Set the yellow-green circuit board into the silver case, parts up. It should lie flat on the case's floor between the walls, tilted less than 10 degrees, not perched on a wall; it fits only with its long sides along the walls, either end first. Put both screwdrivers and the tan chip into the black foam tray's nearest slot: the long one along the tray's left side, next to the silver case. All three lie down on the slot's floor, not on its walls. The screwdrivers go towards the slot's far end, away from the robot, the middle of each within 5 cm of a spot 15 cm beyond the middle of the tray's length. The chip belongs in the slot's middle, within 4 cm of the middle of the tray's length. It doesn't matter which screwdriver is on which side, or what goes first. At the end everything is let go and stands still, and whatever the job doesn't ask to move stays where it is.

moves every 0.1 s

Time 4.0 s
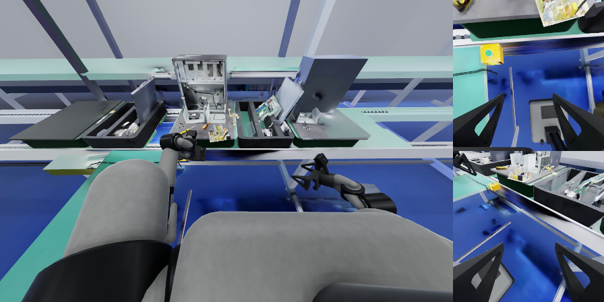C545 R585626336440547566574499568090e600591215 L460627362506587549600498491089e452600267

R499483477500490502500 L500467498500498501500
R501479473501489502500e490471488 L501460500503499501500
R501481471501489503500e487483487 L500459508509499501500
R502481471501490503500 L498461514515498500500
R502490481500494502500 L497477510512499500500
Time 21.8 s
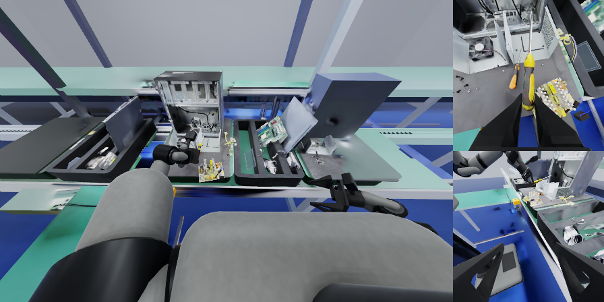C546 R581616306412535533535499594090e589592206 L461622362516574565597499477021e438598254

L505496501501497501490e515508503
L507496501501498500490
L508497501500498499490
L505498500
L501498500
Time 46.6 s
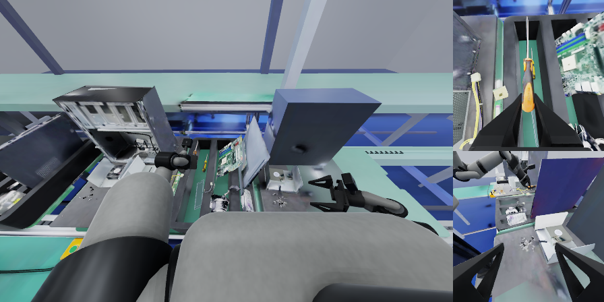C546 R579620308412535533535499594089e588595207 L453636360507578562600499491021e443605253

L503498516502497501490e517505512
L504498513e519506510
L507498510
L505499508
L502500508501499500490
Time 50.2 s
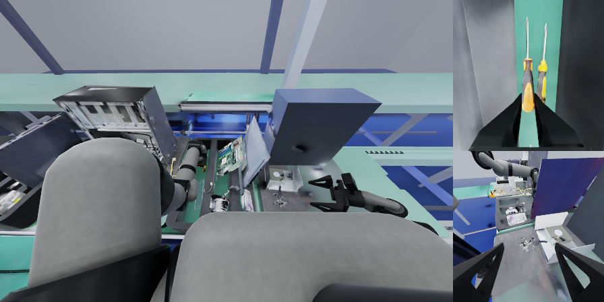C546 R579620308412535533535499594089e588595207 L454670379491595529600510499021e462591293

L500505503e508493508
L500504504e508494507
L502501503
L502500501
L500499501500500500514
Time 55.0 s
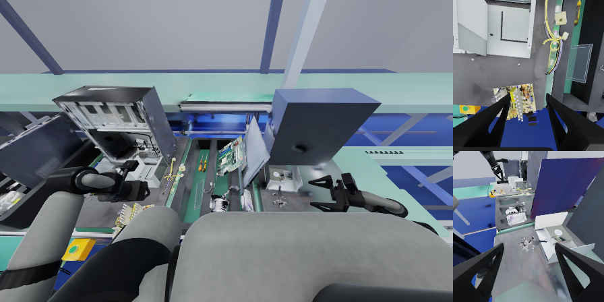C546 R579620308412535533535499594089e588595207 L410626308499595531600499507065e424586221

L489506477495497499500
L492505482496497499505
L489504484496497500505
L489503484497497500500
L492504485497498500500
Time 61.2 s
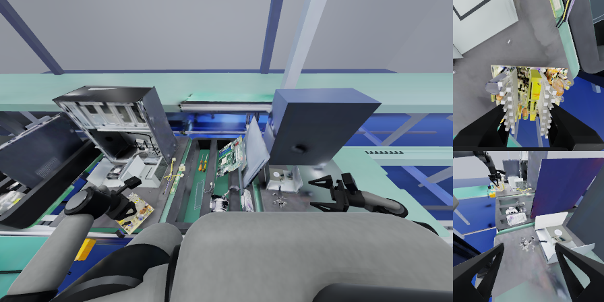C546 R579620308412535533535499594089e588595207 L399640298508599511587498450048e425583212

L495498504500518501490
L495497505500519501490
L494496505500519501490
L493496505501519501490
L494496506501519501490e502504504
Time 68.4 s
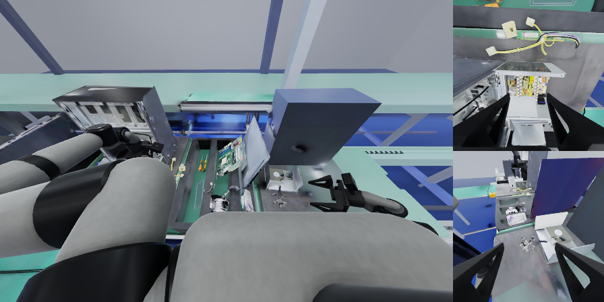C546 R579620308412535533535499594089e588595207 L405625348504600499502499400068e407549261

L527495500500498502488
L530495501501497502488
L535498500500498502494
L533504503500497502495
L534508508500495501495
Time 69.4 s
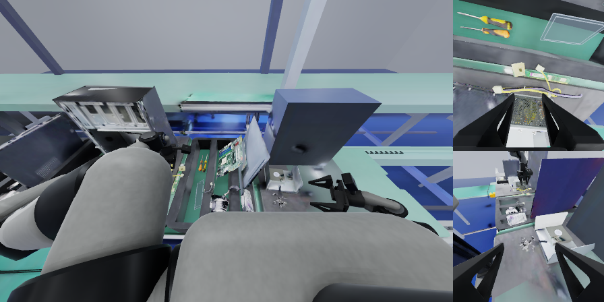C546 R579620308412535533535499594089e588595207 L430636354500600498516498401050e414566267

L509507511500496499500e507501513
L504504515502495501500
L505507514501496500500
L509509509500498499500
L505507507500497500500
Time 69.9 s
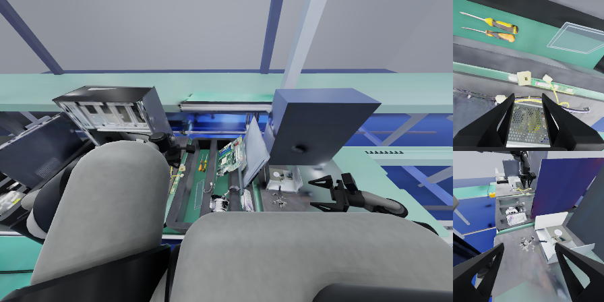C546 R579620308412535533535499594089e588595207 L432640358500600499522499402050e417569272

L505504505e504497508
L503502506e503495508
L502501507501498500500
L502502507501497500500
L504503506
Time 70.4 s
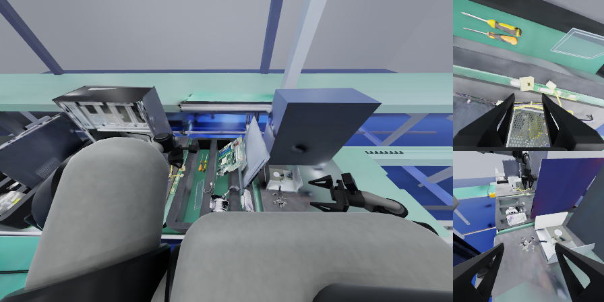C546 R579620308412535533535499594089e588595207 L434643360500600499525499403050e419569275

L502502503
L500499502
L499498502
L499498502
L499498502
L499498501
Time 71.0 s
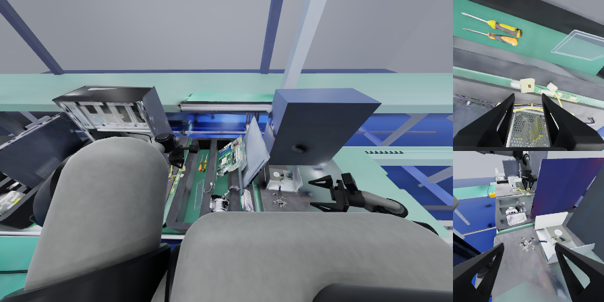C546 R579620308412535533535499594089e588595207 L434643361500600499525499403050e420570275

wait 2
L500508501500500500496
L500515501
L502517500
L504514500
L503513498
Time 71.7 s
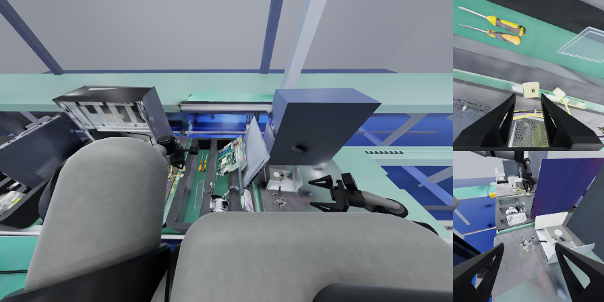C546 R579620308412535533535499594089e588595207 L434648362499600500526500404046e422573276

L503510498
L502507499
L502507499
L502508498
L503509498
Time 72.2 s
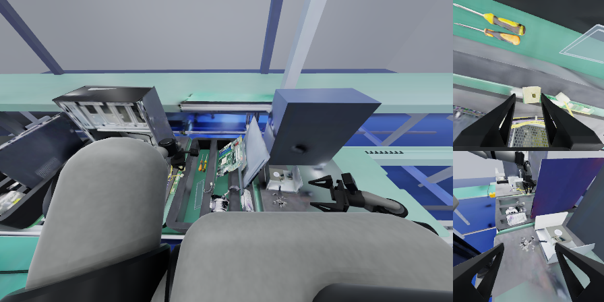C546 R579620308412535533535499594089e588595207 L433652362499600500526500404046e423574277

L503507498
L503504498
L502502498
L501502498499501499495
L501501498499501499495
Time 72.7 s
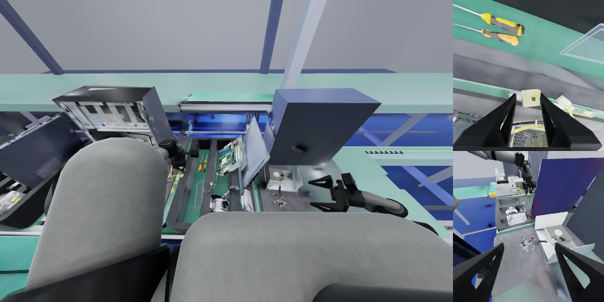C546 R579620308412535533535499594089e588595207 L434653362499600500526500403042e424575277

L501500499499500500491
L501499499500500500491
L501499500500500500491
L500499500500500500491
L500499500500500500495
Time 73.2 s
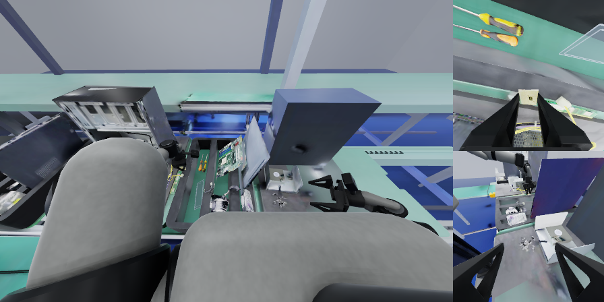C546 R579620308412535533535499594089e588595207 L434654362500600499526500403032e424575277

L500498500500500500495
L500499500500500500495
L499499500500500500505
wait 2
L502486500
L505473500
L518476501500505494500
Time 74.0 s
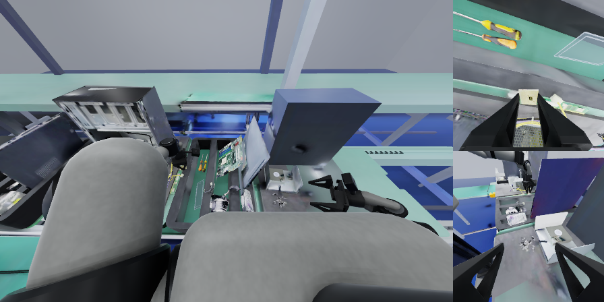C546 R579620308412535533535499594089e588595207 L437649362502600499524499403032e423574276

L528484503502510490500
L522493501501508492500
L523498499500507492500
L530498501501509490500
L528497502502508491500
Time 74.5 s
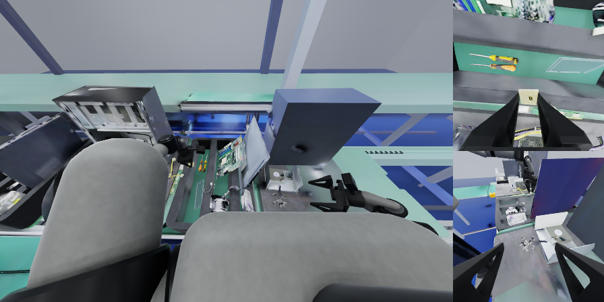C546 R579620308412535533535499594089e588595207 L449646362517599499509498400032e423574276

L529503502501508490500
L531507503502510489500e507505505
L526519502502506491500e511509506
L517529500500502495500
L510521501
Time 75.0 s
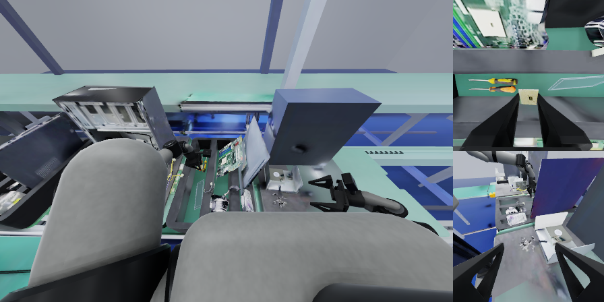C546 R579620308412535533535499594089e588595207 L460654363529596498499499400032e427579278

L508523500
L505527502
L504520501
L505515501
L503517501
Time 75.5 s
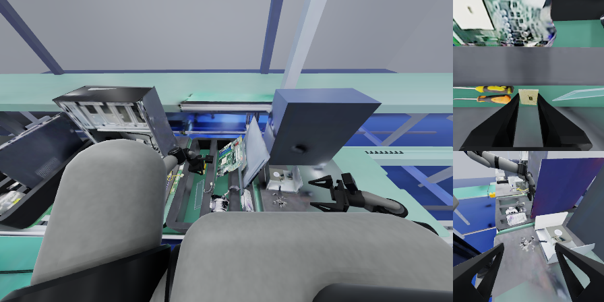C546 R579620308412535533535499594089e588595207 L461666362530595498499498400032e432583279

L502518501
L503509502
L502506503
L501507503
L500508502
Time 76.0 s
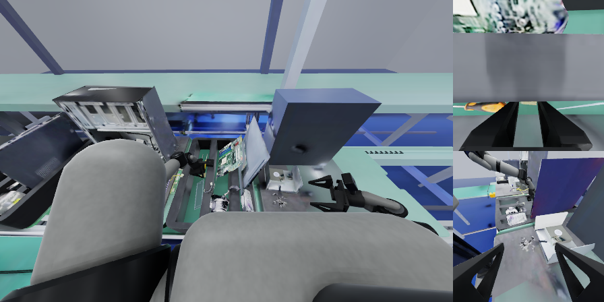C546 R579620308412535533535499594089e588595207 L462672362530595497499498400032e435586281

L501505503
L501505503
L501505503
L501505502
L501502503
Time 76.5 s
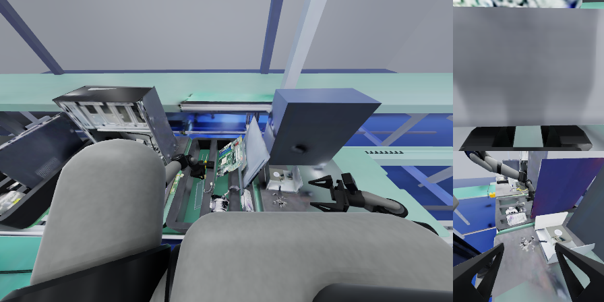C546 R579620308412535533535499594089e588595207 L462676361530595497499497400032e438587281

L501500503
L500498503
L500497503501500499514
L500497503501500499510
L500498503501500499506
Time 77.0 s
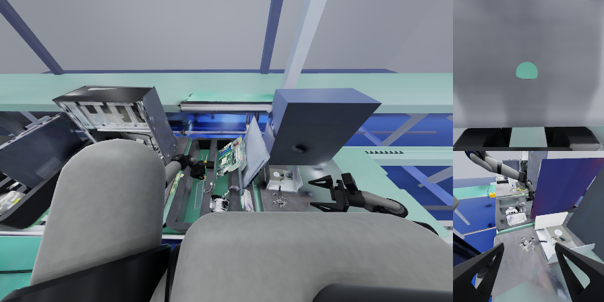C546 R579620308412535533535499594089e588595207 L462676362530595498499498400043e438587282

L501498502
L501498502
L500498501
L500498501
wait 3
L499478500
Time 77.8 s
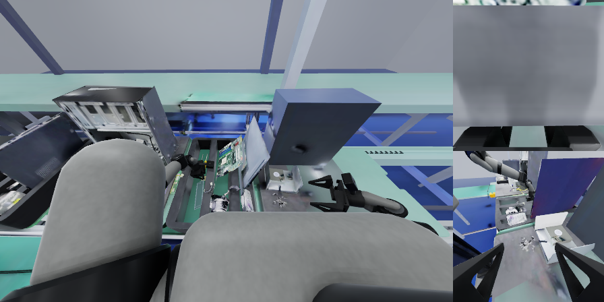C546 R579620308412535533535499594089e588595207 L463675362532595498499499400042e437586281

L499457500
L494447500
L489451497
L486454495
L483454496
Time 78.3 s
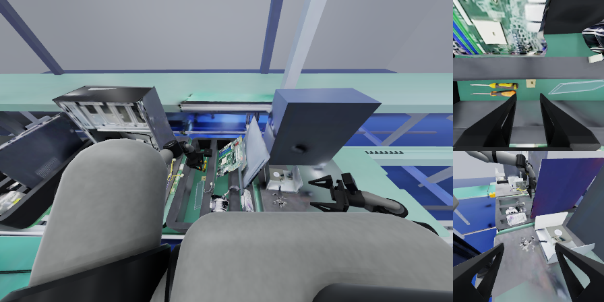C546 R579620308412535533535499594089e588595207 L462650363533594499498500400042e426578277

L474455498
L469456498
L479475497
L491493497
L501501496
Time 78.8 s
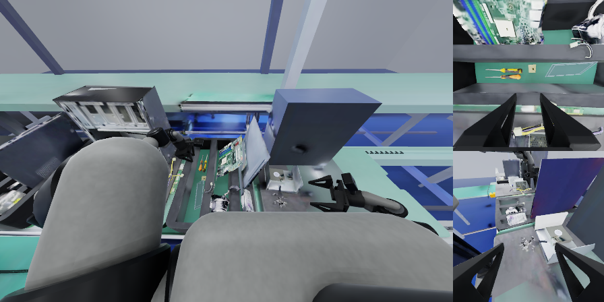C546 R579620308412535533535499594089e588595207 L452635364531595501499501400042e419569275

L502503495
L502502495
L502502496
L501501497
hold
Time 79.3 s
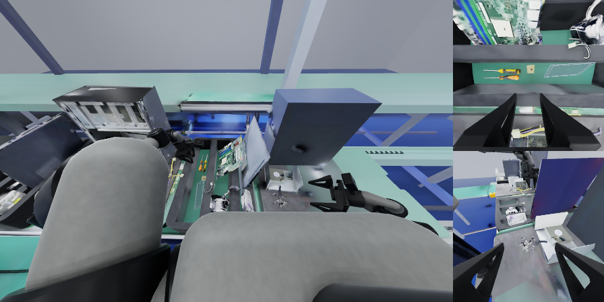C546 R579620308412535533535499594089e588595207 L452636363531595499499500400042e419570275

hold
hold
hold
hold
hold
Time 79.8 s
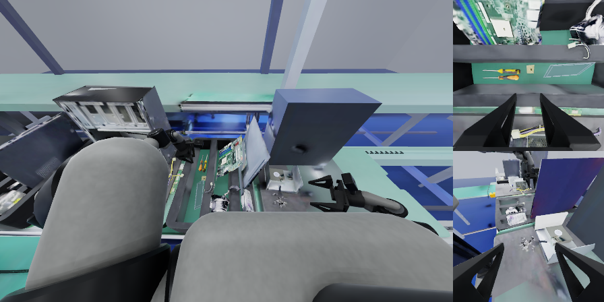C546 R579620308412535533535499594089e588595207 L452636363531595499499500400042e419570275

hold
hold
hold
hold
hold
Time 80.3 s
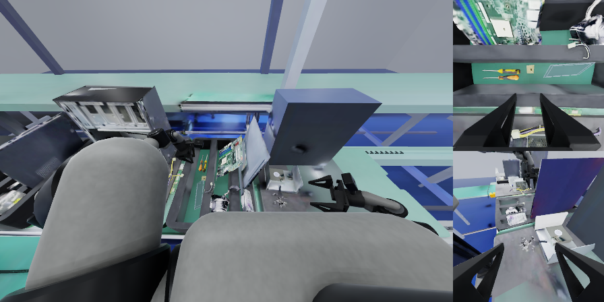C546 R579620308412535533535499594089e588595207 L452636363531595499499500400042e419570275

done
